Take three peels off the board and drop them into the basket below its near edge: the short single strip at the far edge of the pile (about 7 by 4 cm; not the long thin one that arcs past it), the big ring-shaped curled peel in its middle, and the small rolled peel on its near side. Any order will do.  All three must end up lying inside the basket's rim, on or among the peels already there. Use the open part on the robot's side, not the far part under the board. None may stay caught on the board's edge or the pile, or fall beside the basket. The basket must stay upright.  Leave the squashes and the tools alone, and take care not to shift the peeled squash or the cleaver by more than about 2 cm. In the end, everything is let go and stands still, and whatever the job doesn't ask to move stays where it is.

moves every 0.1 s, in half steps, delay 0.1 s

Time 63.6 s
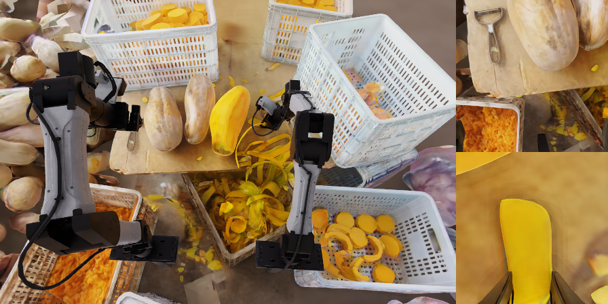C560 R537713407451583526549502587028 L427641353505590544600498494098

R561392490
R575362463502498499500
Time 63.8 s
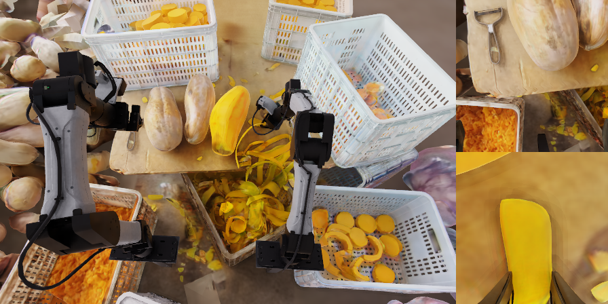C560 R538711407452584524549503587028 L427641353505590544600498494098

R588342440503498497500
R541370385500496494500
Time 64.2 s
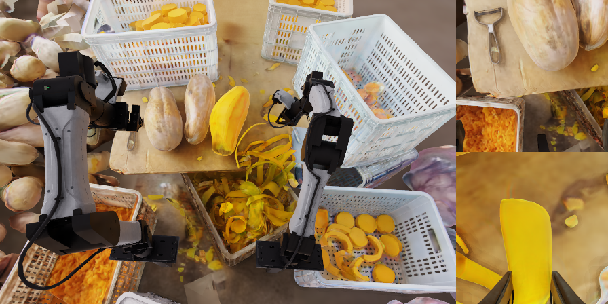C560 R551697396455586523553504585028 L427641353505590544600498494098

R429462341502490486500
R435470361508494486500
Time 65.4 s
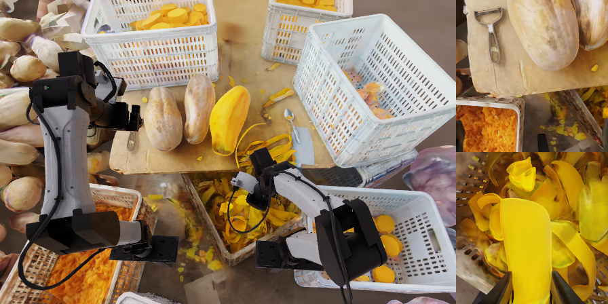C560 R521712319479598504543506590028 L427641353505590544600498494098

R449604542519514505500
R449564554524510511500
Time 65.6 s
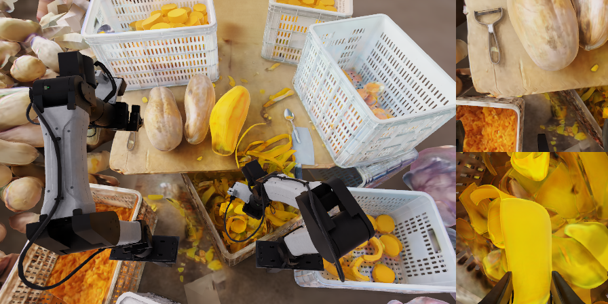C560 R520724316484599501545507589028 L427641353505590544600498494098

R451540557523508513500
R461510551521506514524
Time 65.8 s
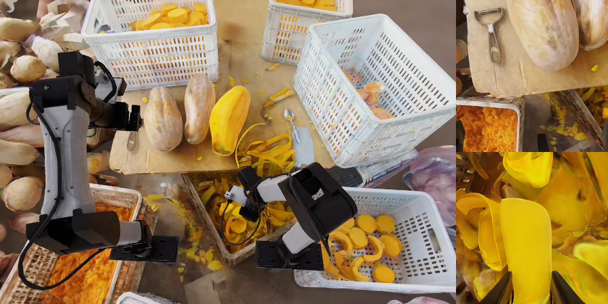C560 R518731317484599504547504588028 L427641353505590544600498494098

R470496541517504513524
R479490529512502510515
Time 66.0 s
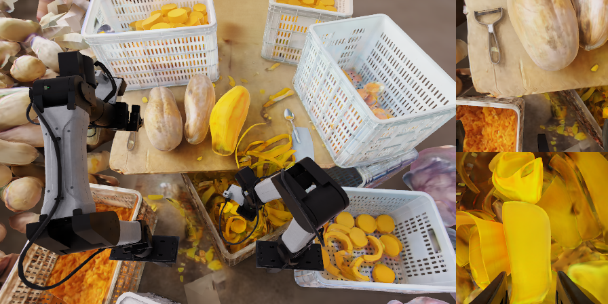C560 R516733319483598508548502588043 L427641353505590544600498494098

R484490520508502508500
R487490515505502505500
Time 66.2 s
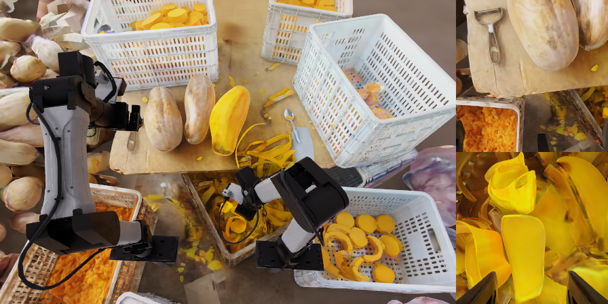C560 R515733321481598510548500588051 L427641353505590544600498494098

R488492511505502505500
R489492509
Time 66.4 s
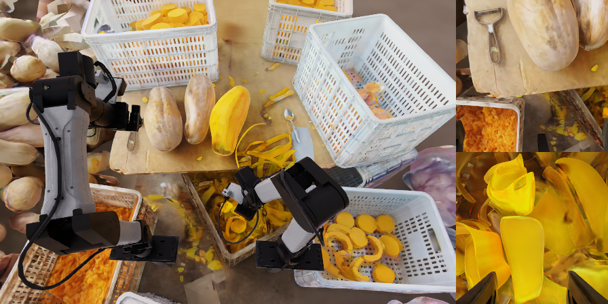C560 R515733321481598510549500587051 L427641353505590544600498494098

R492492508
R492494506
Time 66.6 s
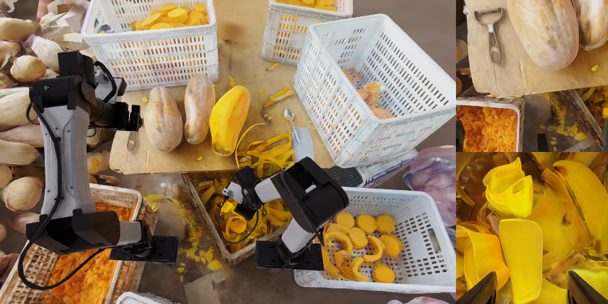C560 R515733321481597511549500587051 L427641353505590544600498494098

R495494505
R495494505
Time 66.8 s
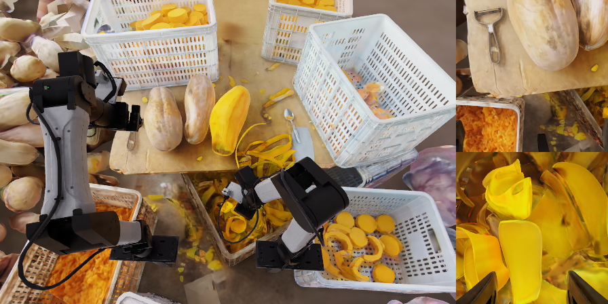C560 R515733322480597511549500587051 L427641353505590544600498494098

R495496503
R496496501
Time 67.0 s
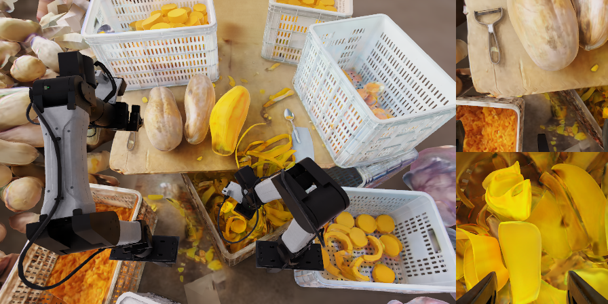C560 R515732322480597512549499587051 L427641353505590544600498494098

hold
hold
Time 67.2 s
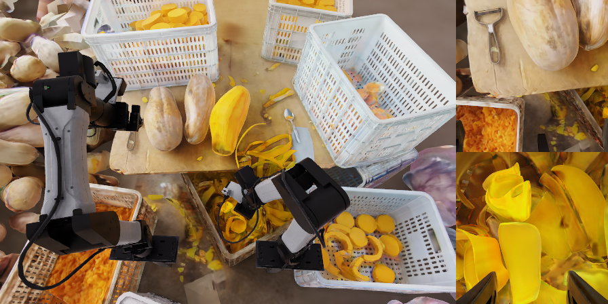C560 R514732322480597512549499587051 L427641353505590544600498494098

hold
hold
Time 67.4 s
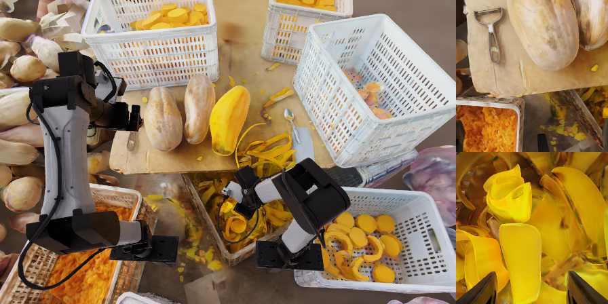C560 R514732322479597512549500587051 L427641353505590544600498494098

hold
R499480502
R499458502
R500414500
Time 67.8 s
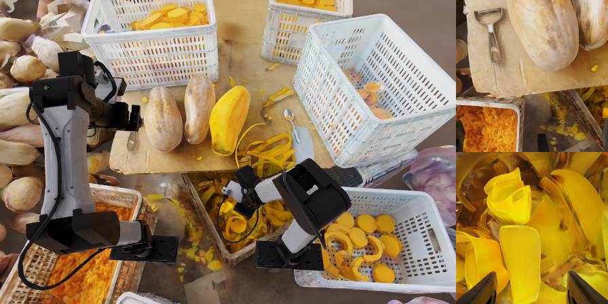C560 R514730323479597513549499587051 L427641353505590544600498494098

R504386493
R511388482491500495500
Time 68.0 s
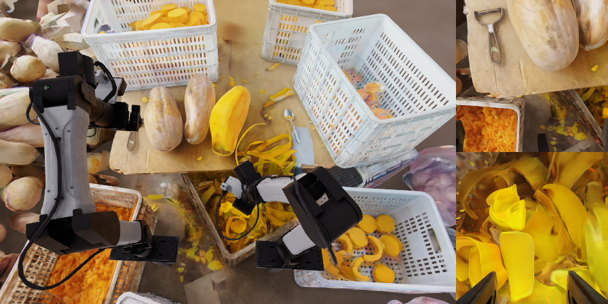C560 R512722325476596517549497587051 L427641353505590544600498494098

R519406470486500492500
R526448460479500488500
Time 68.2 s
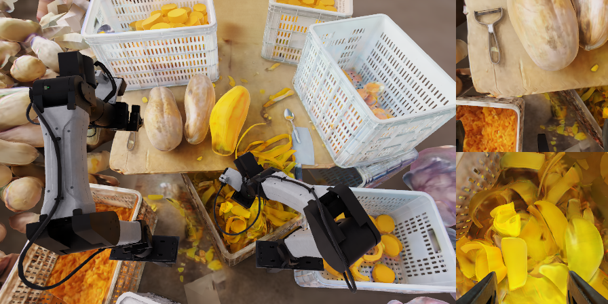C560 R510710328474594521549495587051 L427641353505590544600498494098

R528470460479500486500
R524490467482500489500
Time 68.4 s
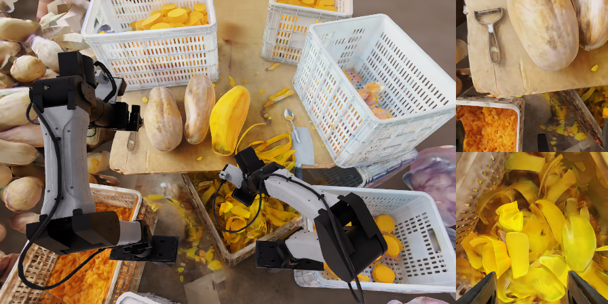C560 R511705326475595518549497587051 L427641353505590544600498494098

R517498478490500493500
R512502487493500494500
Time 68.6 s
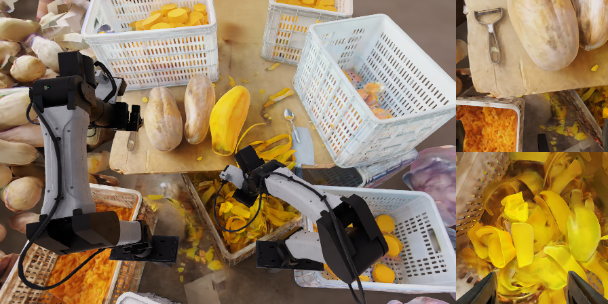C560 R512704324477596514549499587051 L427641353505590544600498494098

R508502492
R507502496
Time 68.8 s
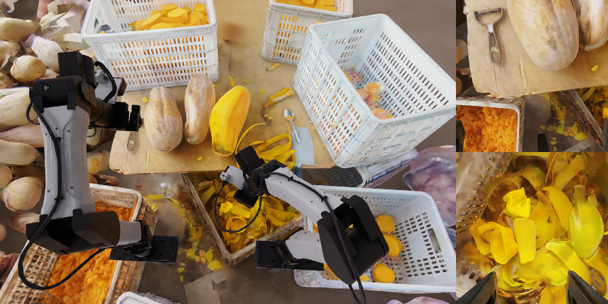C560 R513704323478597513549499587051 L427641353505590544600498494098

R505502497
R504502499
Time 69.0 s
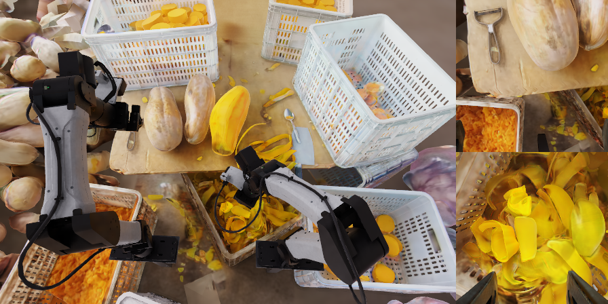C560 R513704323478597512549500587051 L427641353505590544600498494098

hold
hold
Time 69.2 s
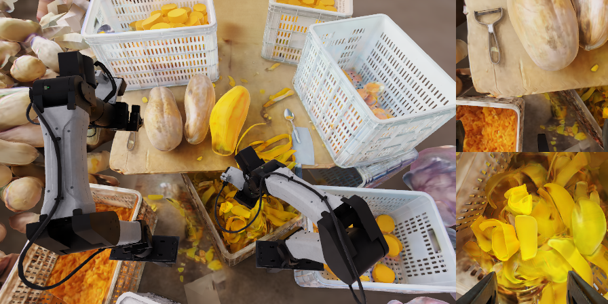C560 R513705322478597512549500587051 L427641353505590544600498494098

hold
hold
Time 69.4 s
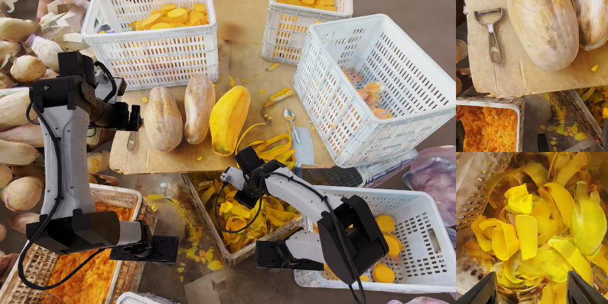C560 R513704322479597512549500587051 L427641353505590544600498494098

hold
hold
